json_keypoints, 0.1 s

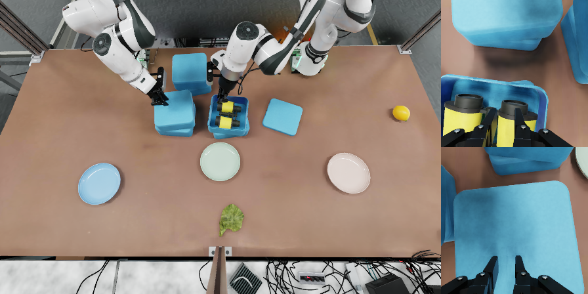R 322 -251 173, -3 28 -96, 100 5 -1, 24. L 317 7 181, 1 -26 -96, -100 -2 -1, 24. Camera 823 19 936, -33 -1 -94, 0 100 -1
{"right": {"points": [325.3, -284.4, 288.2, 300.2, -252.3, 173.2, 344.2, -250.3, 172.6]}, "left": {"points": [316.0, 38.6, 296.4, 295.3, 6.5, 180.6, 339.4, 7.3, 180.9]}}

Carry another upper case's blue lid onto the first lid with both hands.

{"right": {"points": [330.2, -344.0, 290.4, 306.3, -313.9, 174.6, 349.9, -310.3, 174.8]}, "left": {"points": [316.9, -4.6, 298.4, 297.1, -36.8, 182.4, 340.7, -33.7, 182.3]}}
